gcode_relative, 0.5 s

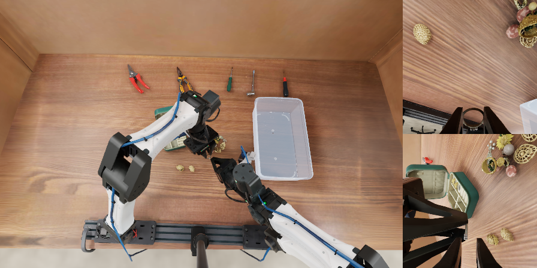R 232 -43 105, 64 57 -51, -38 -34 -86, 13. L 260 -15 99, -33 -24 -91, 64 -77 -3, 18. Camera 31 -4 857, 37 1 -93, 3 -100 0

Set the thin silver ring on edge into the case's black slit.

T1 G91 G1 X0.0 Y-0.2 Z-0.2 A0.1 B0.0 C-0.1 S12.8
T2 G91 G1 X-4.7 Y-7.3 Z4.4 A-2.6 B2.2 C0.6 S15.1
